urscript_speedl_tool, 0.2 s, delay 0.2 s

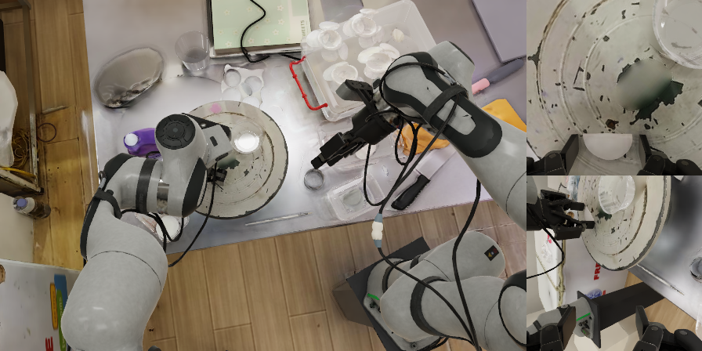R 130 1054 276, -66 62 -42, 56 78 28, 66. L -150 1171 272, 1 100 1, 95 0 -31, 68. Camera 1302, 0 97 23, 100 0 0

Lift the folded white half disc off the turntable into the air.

speedl(in_tool([0.000, 0.000, 0.000, 0.00, 0.00, 0.00]), a=5) # right
rq_move(66) # right
speedl(in_tool([-0.001, 0.002, 0.000, 0.00, 0.00, 0.00]), a=5) # left
rq_move(62) # left
